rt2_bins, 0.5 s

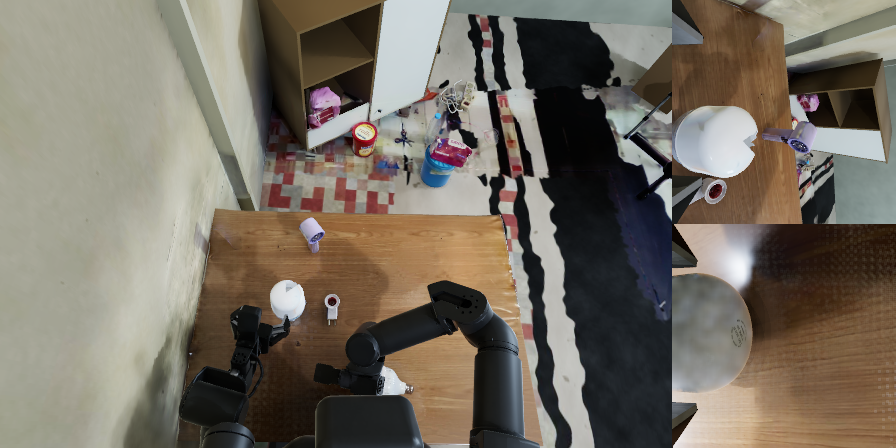R 206 -67 45, 10 -24 -97, 98 -16 14, 107. L 359 224 202, 81 -12 -57, -16 -99 -2, 107. Camera 74 48 1305, 44 0 -90, 2 -100 1

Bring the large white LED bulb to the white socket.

0 128 127 121 128 128 128 96 128 128 128 128 128 128 0
